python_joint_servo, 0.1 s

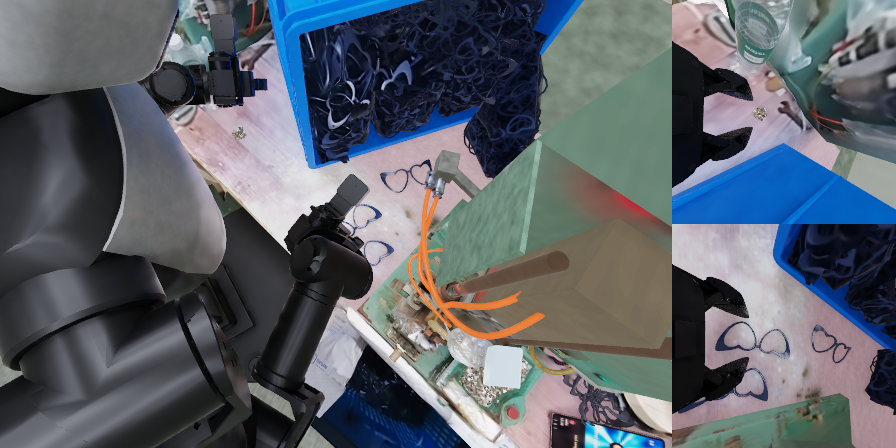R joints 6 -21 29 -119 -60 66 -52, 293 -78 10, 39 11 -92, 27 -96 0, 76. L joints 30 2 8 -127 56 27 71, 270 375 54, 29 52 -80, 87 -49 0, 51. Camera 156 -266 858, 14 24 -96, 86 -51 0
right.servo_j([0.111, -0.366, 0.505, -2.085, -1.043, 1.146, -0.906])
right.gripper.move(0.076)
left.servo_j([0.522, 0.038, 0.141, -2.211, 0.980, 0.477, 1.231])
left.gripper.move(0.051)

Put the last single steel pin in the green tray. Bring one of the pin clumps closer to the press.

right.servo_j([0.121, -0.362, 0.479, -2.127, -1.090, 1.184, -0.953])
left.servo_j([0.529, 0.067, 0.148, -2.194, 0.988, 0.485, 1.193])
left.gripper.move(0.050)
